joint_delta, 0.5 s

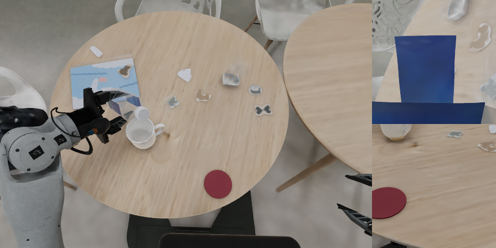R joints -154 -53 160 -113 43 5 89, 192 -343 215, 45 77 -45, 85 -52 -3, 82. L joints 101 -63 -117 -126 14 -7 -72, 411 215 218, 68 -59 -42, -62 -17 -77, 57. Camera 107 37 759, 41 2 -91, 4 -100 0

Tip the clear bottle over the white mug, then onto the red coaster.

L497526578461318730459459
